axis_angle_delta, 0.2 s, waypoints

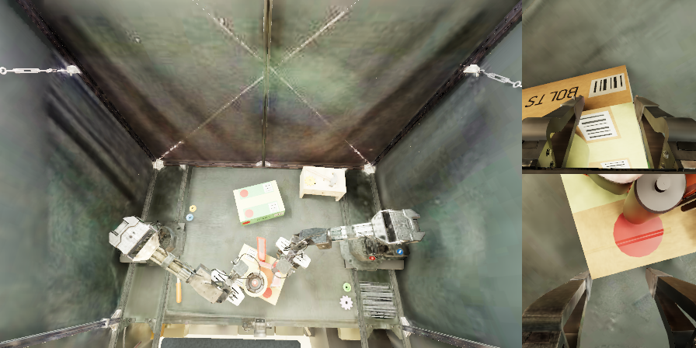R -76 -102 81, -31 24 -92, 59 80 1, 52. L -169 124 88, 16 -14 -98, 62 78 -1, 55. Camera -175 8 1137, 44 0 -90, 2 -100 1

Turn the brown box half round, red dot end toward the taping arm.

right position: 2.6 2.1 -0.2; rotation: 0.00 0.13 0.99 8.2; gripper: 5.1
left position: -1.9 -1.8 -0.7; rotation: 0.01 -0.10 0.99 10.0; gripper: 5.4
